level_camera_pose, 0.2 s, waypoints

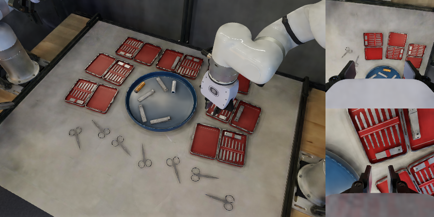R 156 643 426, 0 100 0, 67 0 -74, 26. L -294 366 541, -5 99 11, 34 -8 94, 89. Camera 703, -1 83 55, 100 1 0
R539661357500600500567500426026 L426592385495599511534492594089

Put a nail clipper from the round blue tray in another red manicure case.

R523660355500600500554500416026
